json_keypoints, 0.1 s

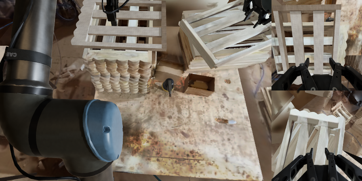R 774 -267 318, 15 -20 -97, -79 -62 1, 47. L 721 326 371, 0 0 -100, -100 1 0, 74. Camera 194 203 829, 40 4 -91, 5 -100 -2
{"right": {"points": [756.9, -242.7, 434.2, 800.6, -246.2, 317.6, 748.2, -287.2, 318.2]}, "left": {"points": [720.9, 325.9, 490.7, 673.9, 326.5, 370.6, 768.4, 325.9, 370.8]}}

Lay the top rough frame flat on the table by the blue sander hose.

{"right": {"points": [758.7, -265.5, 434.3, 804.5, -277.7, 319.1, 746.3, -311.3, 319.1]}, "left": {"points": [721.2, 326.0, 490.6, 674.0, 326.5, 370.6, 768.5, 325.8, 370.6]}}
